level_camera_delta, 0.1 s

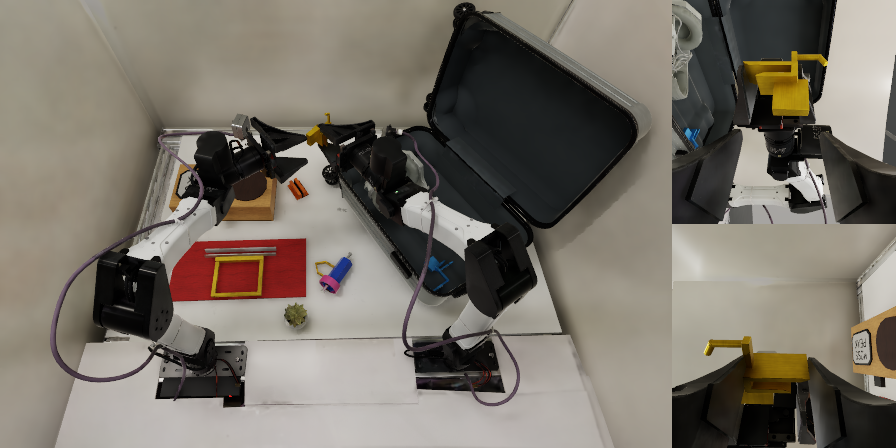R -15 625 617, -55 2 84, 1 100 -2, 52. L -70 612 562, 80 2 60, 1 -100 3, 69. Camera 950, 1 86 52, 100 -2 0

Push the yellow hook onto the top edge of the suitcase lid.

R500500500500500500460 L510493519502498498499
